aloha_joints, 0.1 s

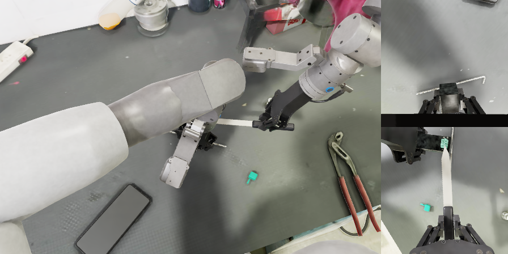R joints 107 71 -100 -109 57 64 51, 386 -205 145, 11 40 -91, 85 -51 -12, 17. L joints -115 1 115 -81 9 -56 -58, 414 -49 91, 16 6 -99, 68 72 15, 29. Camera 133 59 713, 46 -17 -87, -34 -94 0
[-2.005, 0.023, 2.007, -1.414, 0.148, -0.979, -1.008, 0.40, 1.872, 1.232, -1.753, -1.909, 1.001, 1.117, 0.898, 0.23]

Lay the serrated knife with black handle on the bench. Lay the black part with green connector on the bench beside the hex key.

[-2.004, 0.024, 2.007, -1.414, 0.148, -0.979, -1.009, 0.22, 1.832, 1.214, -1.745, -1.908, 1.037, 1.109, 0.841, 0.00]
